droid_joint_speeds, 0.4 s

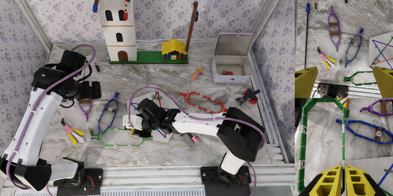R joints 58 96 53 -6 -18 -29, 182 78 75, 7 68 -73, 99 1 11, 4. L joints -19 75 88 -82 -9 -22, 256 253 260, 37 4 -93, 11 -99 0, 93. Camera -152 2 953, 49 1 -87, -1 -100 -2

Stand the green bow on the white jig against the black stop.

[-0.34, 0.10, -0.05, 0.53, -0.36, -0.54, 1.00, 0.00, 0.00, 0.00, 0.00, 0.00, 0.00, 0.00]
